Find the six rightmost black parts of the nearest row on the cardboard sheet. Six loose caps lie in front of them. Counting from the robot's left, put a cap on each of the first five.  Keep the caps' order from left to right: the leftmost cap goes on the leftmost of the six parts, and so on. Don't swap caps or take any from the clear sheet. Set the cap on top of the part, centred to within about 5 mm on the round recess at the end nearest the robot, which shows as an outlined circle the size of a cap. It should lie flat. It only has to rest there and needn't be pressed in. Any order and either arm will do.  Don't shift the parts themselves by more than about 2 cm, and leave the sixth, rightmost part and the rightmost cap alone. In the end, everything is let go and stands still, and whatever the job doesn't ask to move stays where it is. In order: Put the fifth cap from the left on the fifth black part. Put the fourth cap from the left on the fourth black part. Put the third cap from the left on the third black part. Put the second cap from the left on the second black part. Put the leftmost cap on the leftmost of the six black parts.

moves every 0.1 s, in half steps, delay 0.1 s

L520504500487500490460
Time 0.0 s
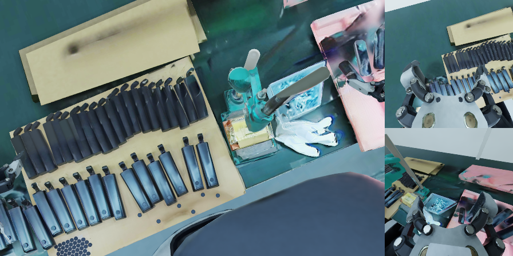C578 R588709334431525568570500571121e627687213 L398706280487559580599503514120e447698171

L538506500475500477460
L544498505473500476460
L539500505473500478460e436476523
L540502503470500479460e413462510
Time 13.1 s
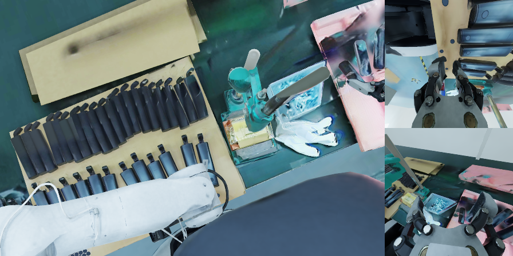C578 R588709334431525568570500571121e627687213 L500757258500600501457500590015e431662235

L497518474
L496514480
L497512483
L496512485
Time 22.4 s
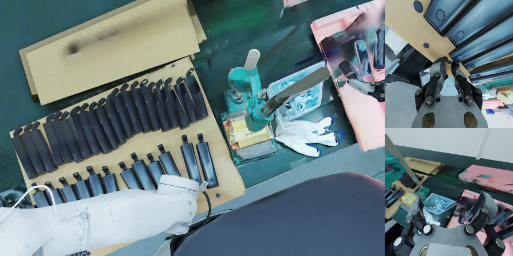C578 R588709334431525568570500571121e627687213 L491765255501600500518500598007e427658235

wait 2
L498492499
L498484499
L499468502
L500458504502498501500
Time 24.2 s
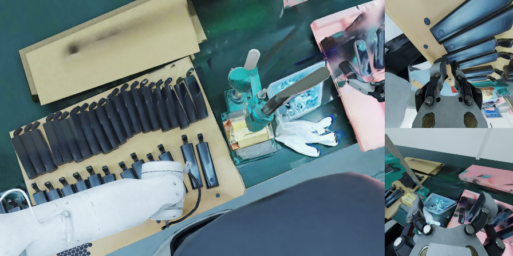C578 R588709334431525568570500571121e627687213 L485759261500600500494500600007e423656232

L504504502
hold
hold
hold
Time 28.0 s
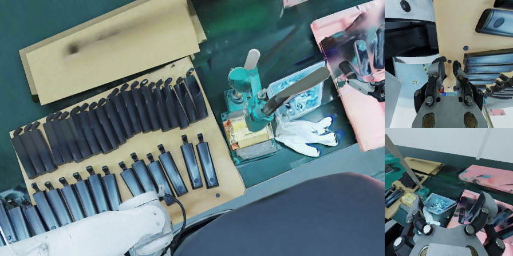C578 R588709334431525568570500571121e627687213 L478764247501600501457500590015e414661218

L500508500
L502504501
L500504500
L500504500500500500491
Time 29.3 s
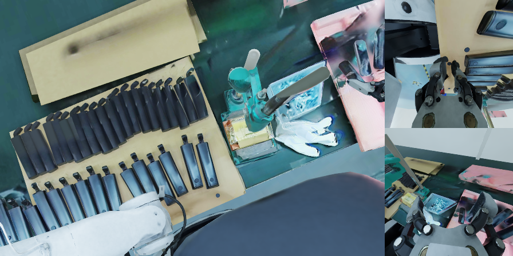C578 R588709334431525568570500571121e627687213 L478763247500600499457501590008e414661219

L491466551
L492480549
L492488545
L496490538
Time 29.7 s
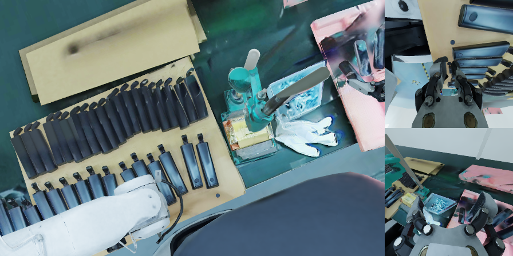C578 R588709334431525568570500571121e627687213 L476758255500600500457500590008e414658221

L498492523e502504501
L499498517e503506499
L499504515
L498504519
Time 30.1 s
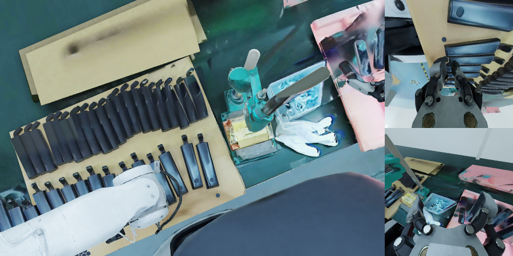C578 R588709334431525568570500571121e627687213 L475758259500600500457500590008e415658222

L500502518
L501502516
L503500512
L503502508
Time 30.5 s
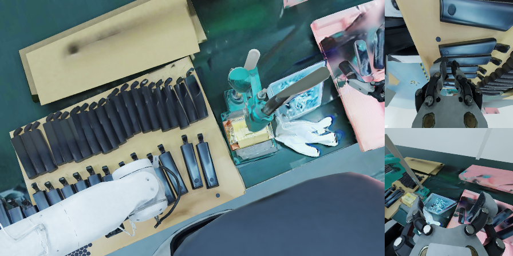C578 R588709334431525568570500571121e627687213 L475759262499600500457500590008e416659223

L503504504
L504504502
hold
hold
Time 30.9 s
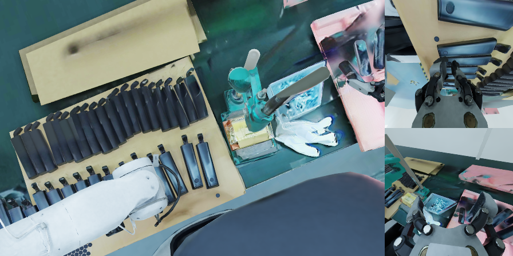C578 R588709334431525568570500571121e627687213 L475760262500600500456500590008e416659223

hold
hold
L502498501500500500508
L500498500500500500508
L500492500500500500506
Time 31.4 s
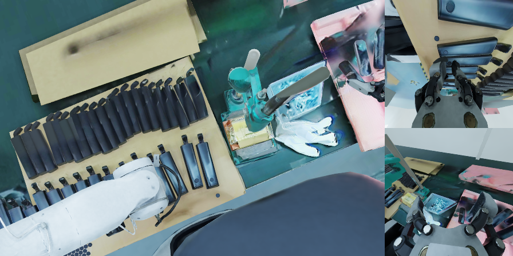C578 R588709334431525568570500571121e627687213 L475760262500600500457500590014e416659223

L500486500
L490486489501496498500
L480488477501492498500
L469494463500486500500
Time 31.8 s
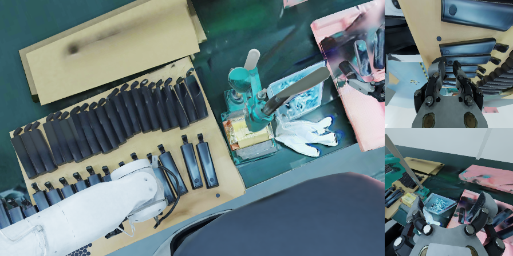C578 R588709334431525568570500571121e627687213 L472757259500600500453500588015e413658220

L469498457500486500500
L473500459500490500500
L480504466500492500500
L482506472498492499500
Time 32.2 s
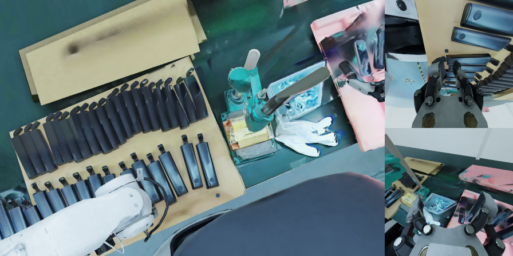C578 R588709334431525568570500571121e627687213 L468757253500600501447499585015e409657214

L487508476498494499500
L493512488e499512484
L499514493e502516490
L499514497
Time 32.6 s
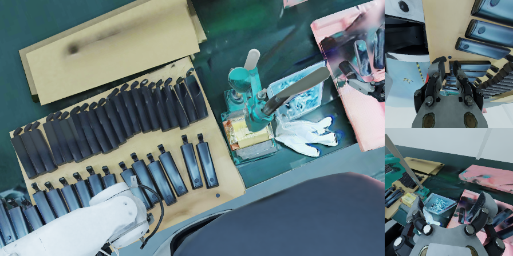C578 R588709334431525568570500571121e627687213 L466760250501600500445500584015e408658211

L496514498
L500510500
L501510498
L501514498
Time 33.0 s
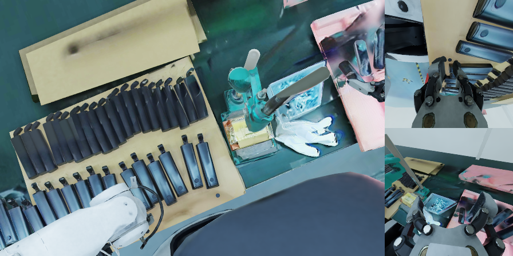C578 R588709334431525568570500571121e627687213 L466762250501600501445500583015e409659211

L499510497
L499504497
hold
hold
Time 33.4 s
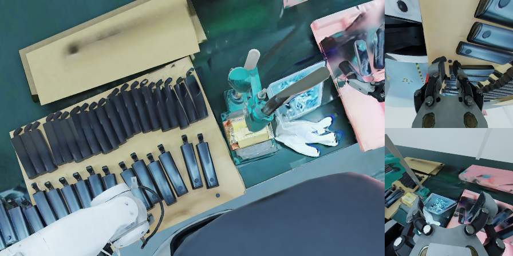C578 R588709334431525568570500571121e627687213 L466763250501600500445500583015e409660211

hold
L499508497
L499514497
L499512497
L499508497
L500504500
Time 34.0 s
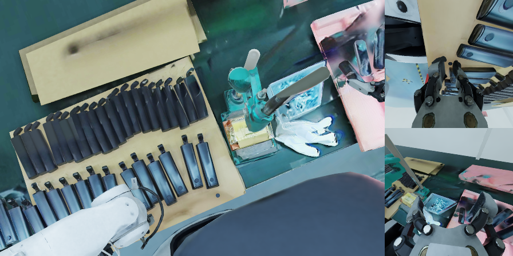C578 R588709334431525568570500571121e627687213 L466765250501600500445500583015e409660211

hold
L500502500499498502491
L498502499499498502491
hold
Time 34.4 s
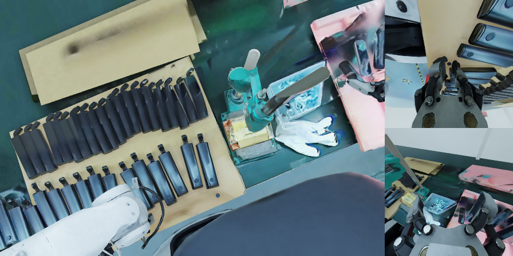C578 R588709334431525568570500571121e627687213 L466765250500600500445500583008e410661211

hold
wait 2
L498492499
L498484499
L499468502
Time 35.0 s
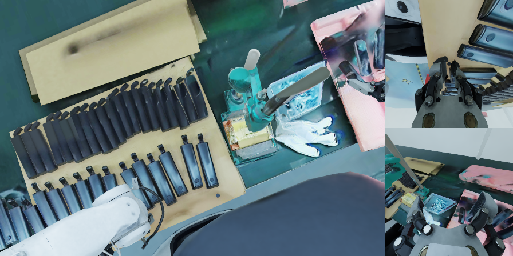C578 R588709334431525568570500571121e627687213 L466764249500600500445500583008e409660211

L500458504
L503464512
L507476519
L510486525
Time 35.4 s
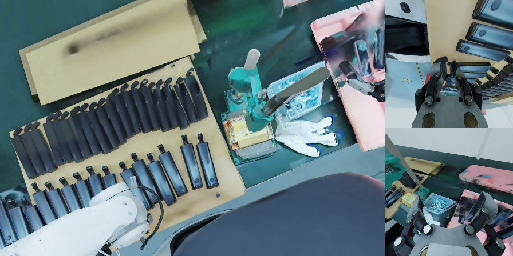C578 R588709334431525568570500571121e627687213 L466758251500600500444500583008e408658211

L511492527
L508496526
L505496518
L505500513
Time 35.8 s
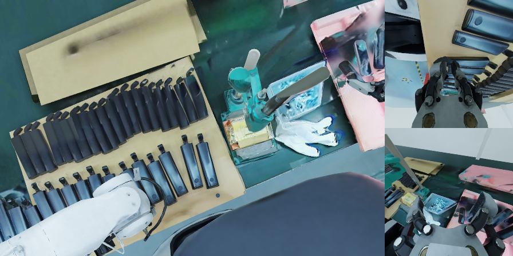C578 R588709334431525568570500571121e627687213 L468758255500600500444500583008e410658214

L505504513
L505504513
L507502510
L505504504
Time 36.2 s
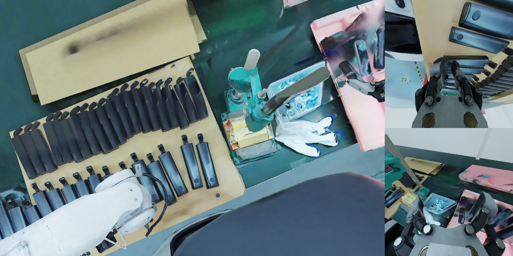C578 R588709334431525568570500571121e627687213 L468759257500600500444500583008e411659215

L504506502
L502504501
hold
hold
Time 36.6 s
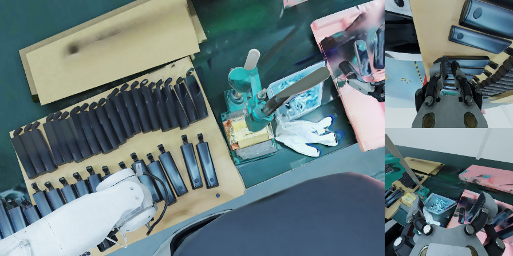C578 R588709334431525568570500571121e627687213 L469760257500600500444500583008e411659215

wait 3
L502500501500500500508
L502500501500500500508
L500492500500500500506
L497486501
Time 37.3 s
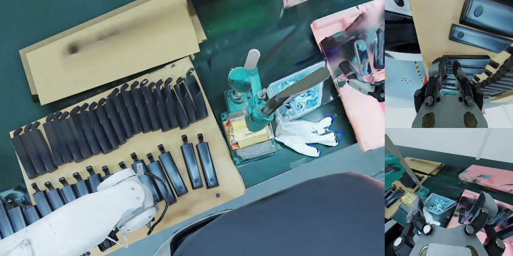C578 R588709334431525568570500571121e627687213 L469759256500600500445500583015e411658215

L493466497
L486448493
L472440485
L459438479
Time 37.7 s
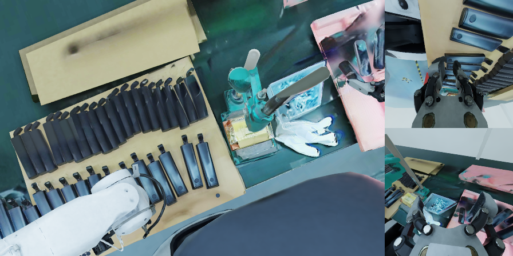C578 R588709334431525568570500571121e627687213 L466751254500600500445500583015e407655211

L455440474
L457440473
L474462485
L492486498
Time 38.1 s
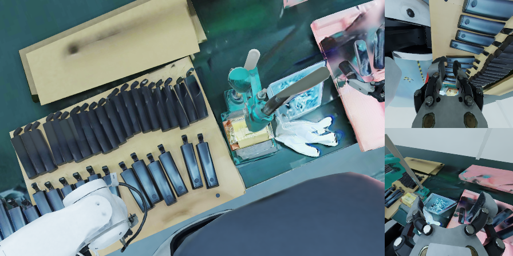C578 R588709334431525568570500571121e627687213 L458741249500600500444500583015e402648204

L501496503
hold
hold
hold
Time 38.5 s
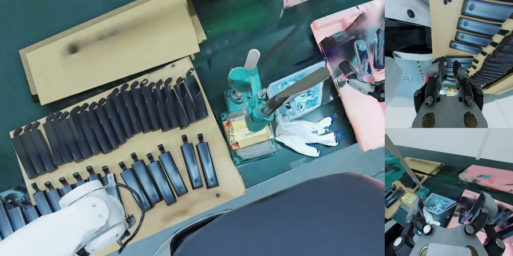C578 R588709334431525568570500571121e627687213 L458741249500600500444500583015e401647203

hold
hold
hold
hold
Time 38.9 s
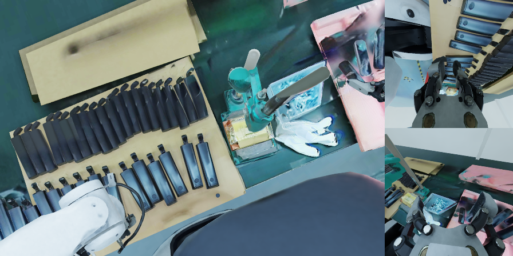C578 R588709334431525568570500571121e627687213 L458741249500600500444500583015e401647203

hold
hold
hold
hold
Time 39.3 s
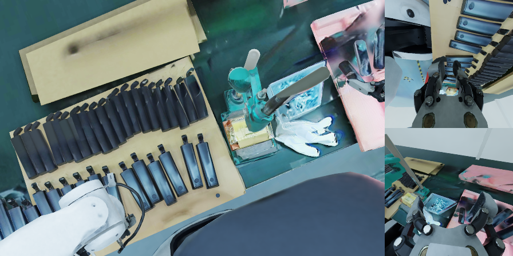C578 R588709334431525568570500571121e627687213 L458741249500600500444500583015e401647203

done
